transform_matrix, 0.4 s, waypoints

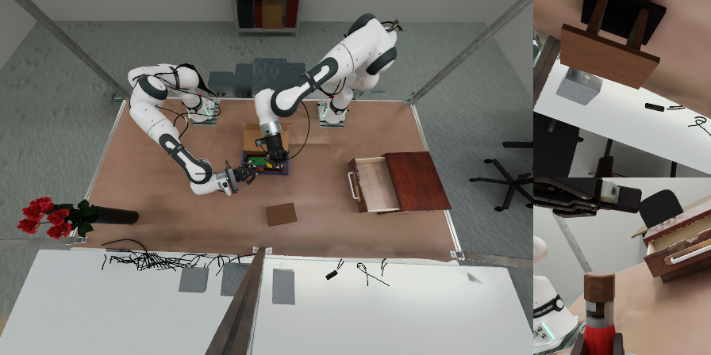R 545 -25 261, -34 94 -7, 84 28 -46, 22. L 581 86 347, 77 25 -58, -44 87 -22, 0. Camera 854 35 1063, -31 -2 -95, -2 100 -1
right matrix: 0.409 0.845 -0.345 0.545 0.220 0.275 0.936 -0.025 0.885 -0.459 -0.073 0.261; gripper: 0.022
left matrix: -0.451 -0.443 0.775 0.581 -0.430 0.869 0.246 0.086 -0.782 -0.222 -0.582 0.347; gripper: 0.000

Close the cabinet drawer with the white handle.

right matrix: 0.255 0.915 -0.313 0.511 0.583 0.113 0.805 0.010 0.772 -0.387 -0.505 0.225; gripper: 0.000
left matrix: -0.368 -0.770 0.520 0.583 -0.714 0.593 0.372 0.234 -0.595 -0.234 -0.768 0.298
